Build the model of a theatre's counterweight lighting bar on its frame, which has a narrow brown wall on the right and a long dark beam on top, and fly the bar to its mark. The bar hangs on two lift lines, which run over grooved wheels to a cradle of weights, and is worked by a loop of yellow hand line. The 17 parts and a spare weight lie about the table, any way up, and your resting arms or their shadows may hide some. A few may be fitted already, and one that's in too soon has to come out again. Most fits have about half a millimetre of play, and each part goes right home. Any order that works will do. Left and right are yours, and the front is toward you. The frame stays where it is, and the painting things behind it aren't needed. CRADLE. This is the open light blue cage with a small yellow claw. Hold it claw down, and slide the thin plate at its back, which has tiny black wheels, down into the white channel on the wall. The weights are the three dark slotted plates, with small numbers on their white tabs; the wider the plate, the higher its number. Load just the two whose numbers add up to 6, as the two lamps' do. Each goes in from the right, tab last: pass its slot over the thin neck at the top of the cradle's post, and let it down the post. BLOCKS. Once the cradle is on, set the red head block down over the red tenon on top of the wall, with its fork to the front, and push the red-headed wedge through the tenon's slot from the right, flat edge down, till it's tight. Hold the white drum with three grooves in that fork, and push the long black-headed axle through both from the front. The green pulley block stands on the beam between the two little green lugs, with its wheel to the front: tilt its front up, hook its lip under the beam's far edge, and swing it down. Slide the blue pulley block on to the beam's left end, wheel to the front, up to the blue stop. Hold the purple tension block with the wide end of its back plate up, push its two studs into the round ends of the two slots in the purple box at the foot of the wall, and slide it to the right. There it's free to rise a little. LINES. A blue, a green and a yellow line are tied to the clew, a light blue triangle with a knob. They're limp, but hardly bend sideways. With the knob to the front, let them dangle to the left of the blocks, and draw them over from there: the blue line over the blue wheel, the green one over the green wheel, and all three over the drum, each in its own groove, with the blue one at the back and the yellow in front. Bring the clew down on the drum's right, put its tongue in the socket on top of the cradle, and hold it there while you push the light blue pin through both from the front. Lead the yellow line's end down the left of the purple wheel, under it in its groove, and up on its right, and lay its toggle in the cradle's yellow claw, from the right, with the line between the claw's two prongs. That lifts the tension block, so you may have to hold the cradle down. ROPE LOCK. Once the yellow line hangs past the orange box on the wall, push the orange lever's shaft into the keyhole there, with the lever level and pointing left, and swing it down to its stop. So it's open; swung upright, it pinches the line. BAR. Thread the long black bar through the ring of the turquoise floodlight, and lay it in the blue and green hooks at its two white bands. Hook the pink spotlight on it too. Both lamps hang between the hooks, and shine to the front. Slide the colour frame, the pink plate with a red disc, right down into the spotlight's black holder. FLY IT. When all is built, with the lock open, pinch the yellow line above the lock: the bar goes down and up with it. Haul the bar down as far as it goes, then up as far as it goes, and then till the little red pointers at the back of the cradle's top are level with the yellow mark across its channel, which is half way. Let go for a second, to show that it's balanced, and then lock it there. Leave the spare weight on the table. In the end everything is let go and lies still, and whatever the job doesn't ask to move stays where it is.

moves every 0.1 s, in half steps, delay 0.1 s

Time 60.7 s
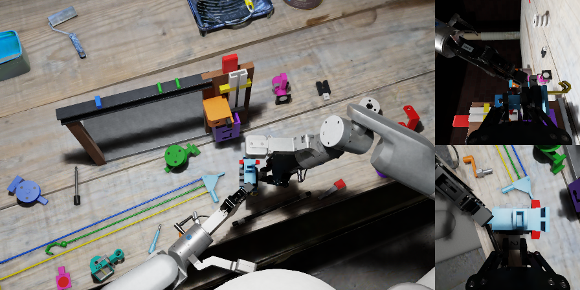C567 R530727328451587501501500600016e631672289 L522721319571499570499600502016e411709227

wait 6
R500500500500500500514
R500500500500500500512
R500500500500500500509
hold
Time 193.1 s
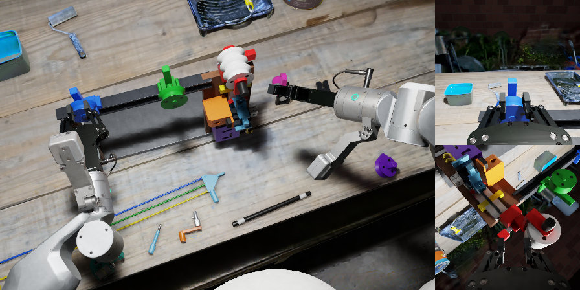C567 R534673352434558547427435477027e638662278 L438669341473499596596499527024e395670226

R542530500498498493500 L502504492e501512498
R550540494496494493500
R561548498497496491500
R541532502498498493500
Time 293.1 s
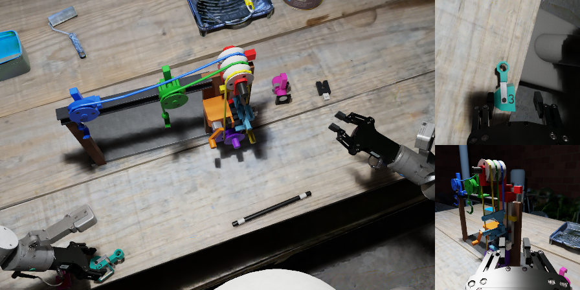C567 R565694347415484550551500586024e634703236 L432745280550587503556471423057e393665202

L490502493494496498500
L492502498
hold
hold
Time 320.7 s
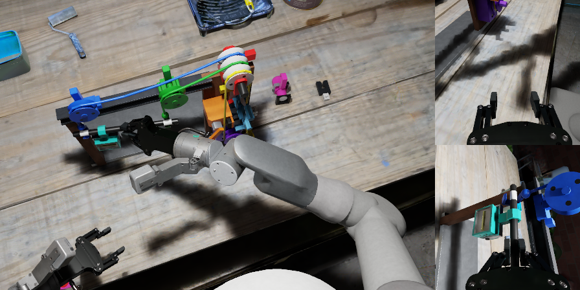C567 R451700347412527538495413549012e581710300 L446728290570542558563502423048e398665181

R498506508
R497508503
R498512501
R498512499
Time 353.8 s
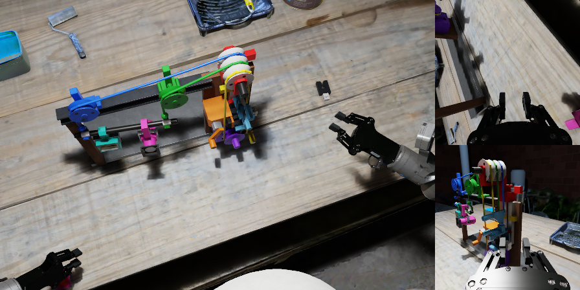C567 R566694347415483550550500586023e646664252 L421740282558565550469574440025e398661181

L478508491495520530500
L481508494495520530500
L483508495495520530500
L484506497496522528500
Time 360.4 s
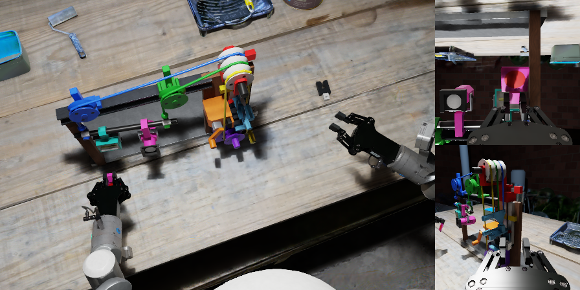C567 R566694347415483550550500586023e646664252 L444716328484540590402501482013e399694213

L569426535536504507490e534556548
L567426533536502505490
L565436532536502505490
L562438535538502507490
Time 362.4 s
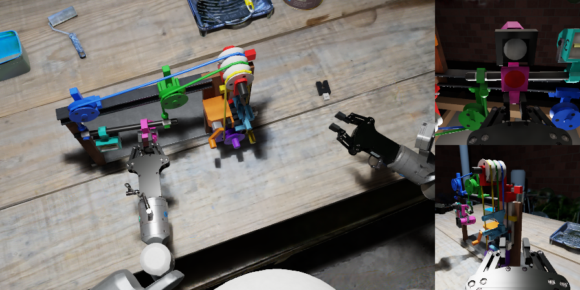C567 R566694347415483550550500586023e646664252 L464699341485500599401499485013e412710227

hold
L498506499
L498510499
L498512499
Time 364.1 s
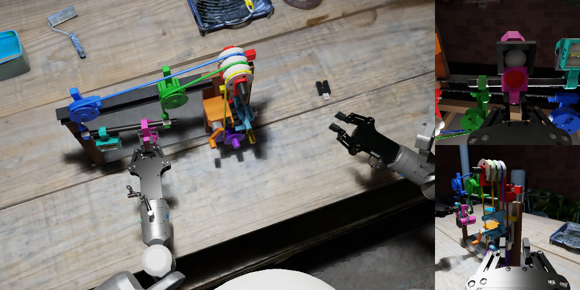C567 R566694347415483550550500586023e646664252 L464702341485501599401499485013e412711226

L498516499
L498520499498502499490
L500518500
L498512499
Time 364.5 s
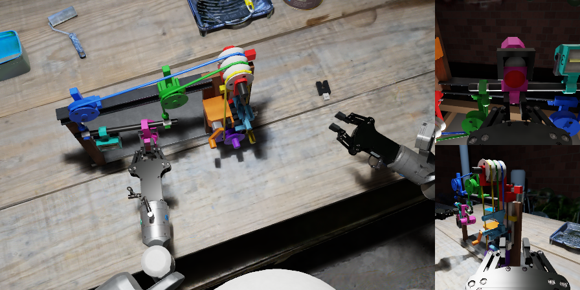C567 R566694347415483550550500586023e646664252 L464705341486501599401500486013e412711226

L500512500
L500512500
L500512500
L500510500
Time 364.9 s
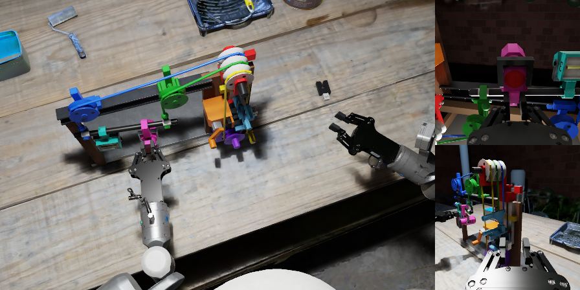C567 R566694347415483550550500586023e646664252 L464708341485501599401499486013e412711225

L500510500
L500506500
Le495492503
Le495492503
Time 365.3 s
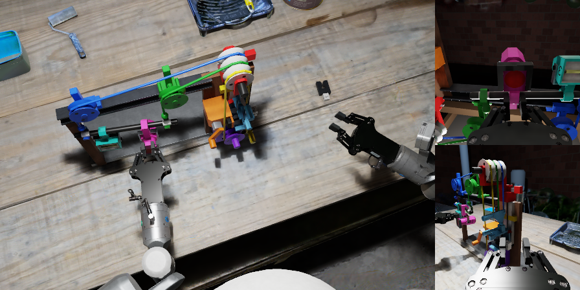C567 R566694347415483550550500586023e646664252 L464709341486501599401500486013e412711225

hold
hold
hold
hold
hold
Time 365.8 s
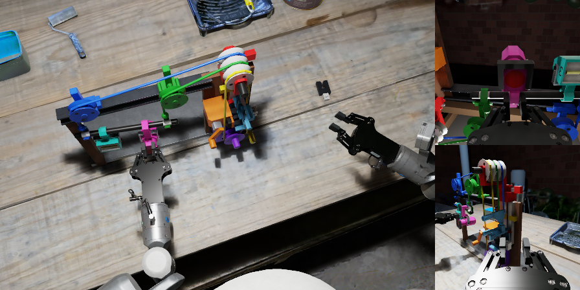C567 R566694347415483550550500586023e646664252 L464709341486501599401499486013e412710225

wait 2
L500500500500502500514
L500500500500502500512
L502500499500500500509
hold
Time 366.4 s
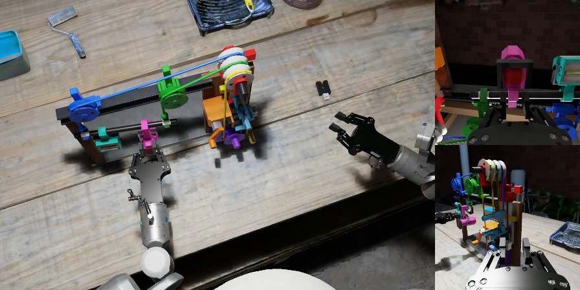C567 R566694347415483550550500586023e646664252 L464709341486501599401500486023e411710225

hold
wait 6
L504500480
L505500462
L518492462500508500500
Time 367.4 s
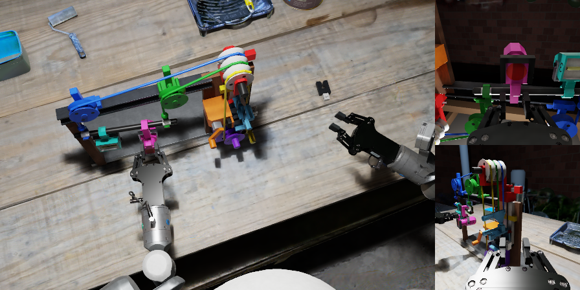C567 R566694347415483550550500586023e646664252 L465708337486501599401500486023e411710224

L534480471500516500500
L549462498500526500500
L558452522500534500500
L557438534504534501500
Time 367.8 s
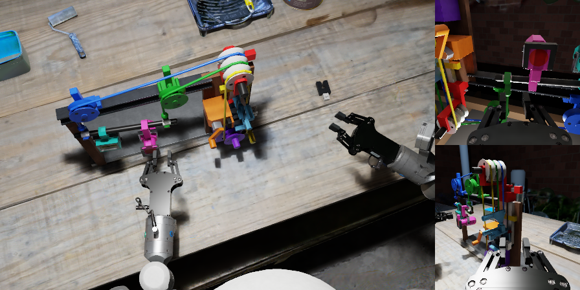C567 R566694347415483550550500586023e646664252 L476703335506502600400500506023e408707223

L556438536506534502500
L557438538504534499500
L557438538504534499500
L557436538504534499500
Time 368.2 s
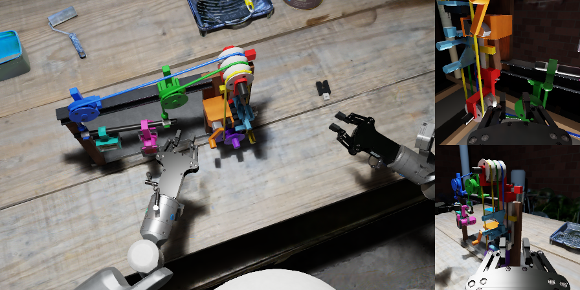C567 R566694347415483550550500586023e646664252 L490693342533501595405500533023e407702230

L557438538504534501500
L556438538504532501500
L552442535504528499500
L527462523504514499500
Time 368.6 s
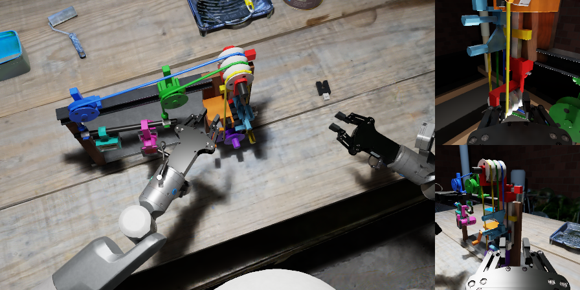C567 R566694347415483550550500586023e646664252 L503682348555500584416500555023e409698239

L503482509
L497494503
L498496501
L498496501
L498496501
L498496501
L498496501
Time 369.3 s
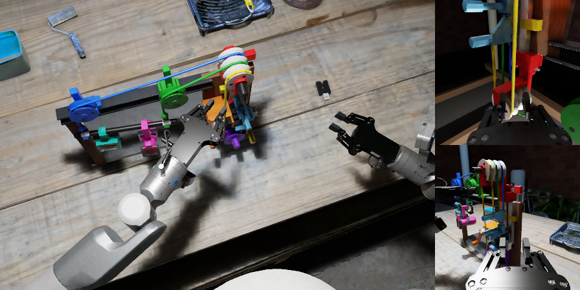C567 R566694347415483550550500586023e646664252 L504681349556499583417499556023e410697242

hold
hold
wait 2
L509500513
L514500523
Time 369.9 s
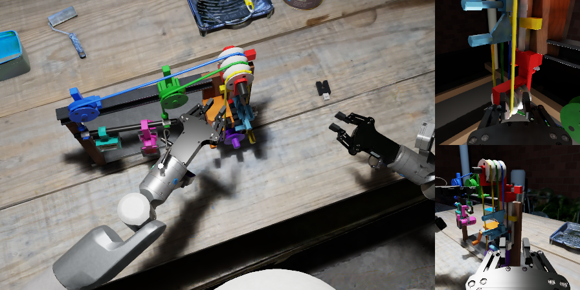C567 R566694347415483550550500586023e646664252 L504680351555499583417499555023e410697243

L519500520
L518502516
L515502513
L514502510
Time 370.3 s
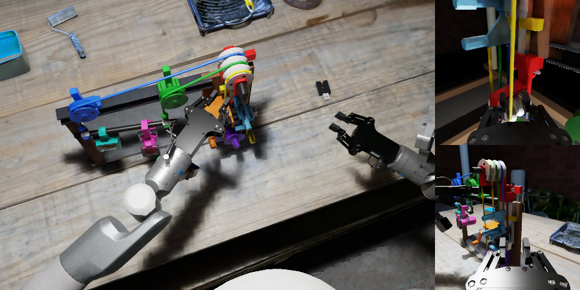C567 R566694347415483550550500586023e646664252 L506680355555499583417499555023e413697246

L511502505
L511502505
L510504509
L512502510
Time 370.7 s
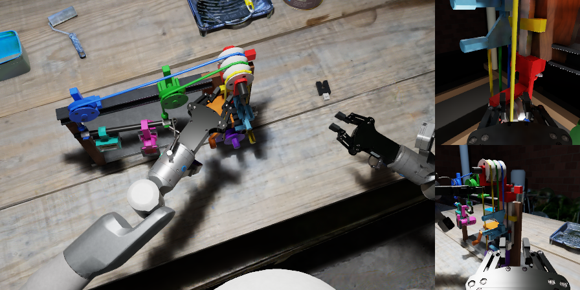C567 R566694347415483550550500586023e646664252 L507680357555499583417499555023e414697248

L510502507
L508502502498502499477
L504502499498502499477
L502500499500500500487
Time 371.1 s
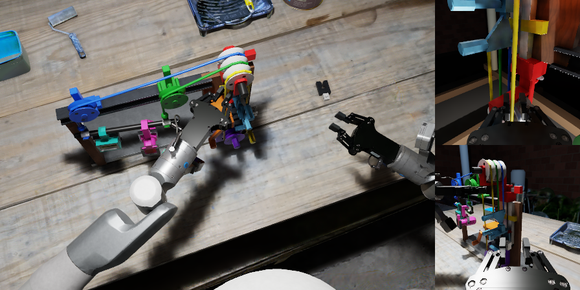C567 R566694347415483550550500586023e646664252 L509680357556499583417500556005e415697249

hold
hold
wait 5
L500518500
L500536500
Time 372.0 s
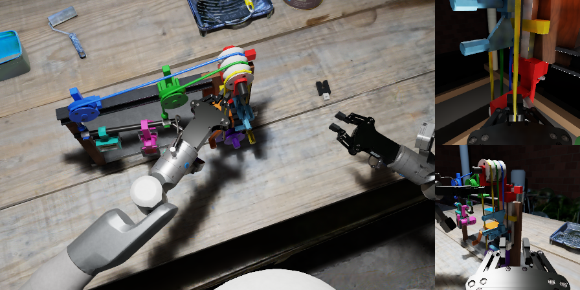C567 R566694347415483550550500586023e646664252 L509680357556498583417499556005e415698249

L500550500
L500554500
L500552500
L501552498
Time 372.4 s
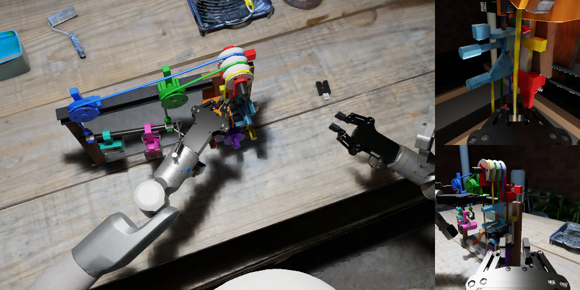C567 R566694347415483550550500586023e646664252 L509688358556498583417499556005e416700247

L501552498
L501548498
L501534498
L501528498
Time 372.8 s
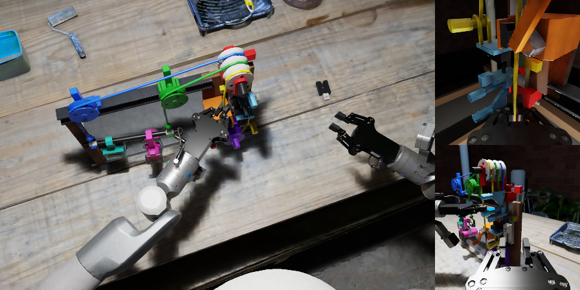C567 R566694347415483550550500586023e646664252 L508696358555499583417499555005e416702246

L502524499
L503524497
L503520497
L503518497
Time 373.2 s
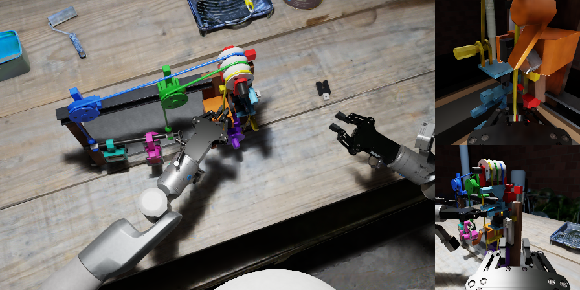C567 R566694347415483550550500586023e646664252 L508700358555499583417499555005e417704245

L503518497
L505516497
L505516497
L505510497
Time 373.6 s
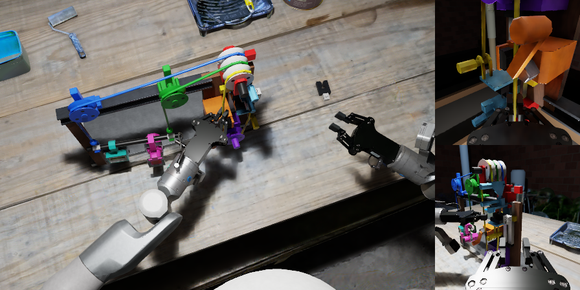C567 R566694347415483550550500586023e646664252 L508702358555499583416499555005e417704245

L506506495
L506504495
L505504497
L505504497
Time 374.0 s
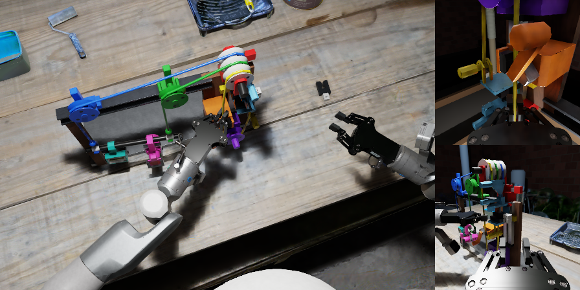C567 R566694347415483550550500586023e646664252 L508703358555499583417500555005e417704245

L506504495
L504502495
L503502497
L503502497
L505502497
L503502497
L503502497
L503502497
L503486497
L503470497
L504456499
L504446499
L502444499
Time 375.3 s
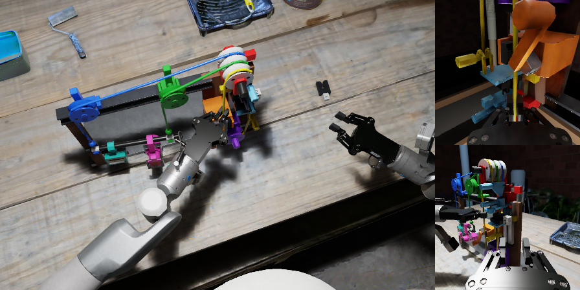C567 R566694347415483550550500586023e646664252 L508698358555500583417500555005e416703246

L502444499
L502446501
L502446501
L500446500
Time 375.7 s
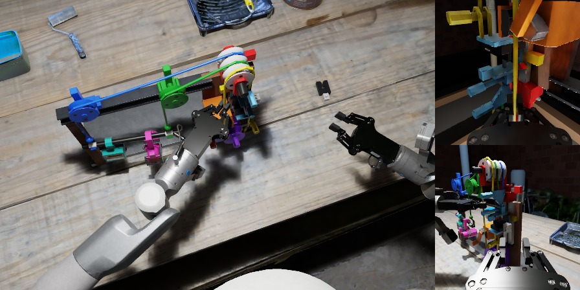C567 R566694347415483550550500586023e646664252 L509690357556501583417500556005e415700247

L500444500
L500448500
L499450502
L499460502
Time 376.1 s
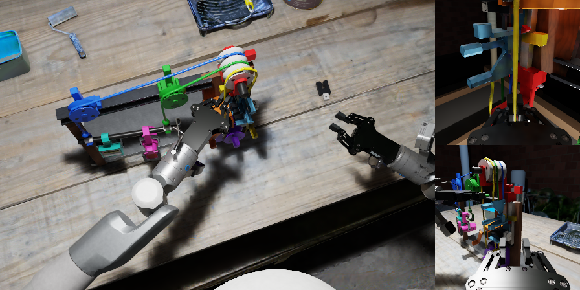C567 R566694347415483550550500586023e646664252 L509683357556500583417500556005e415698249

L499468502
L498474501
L498476501
L498480501
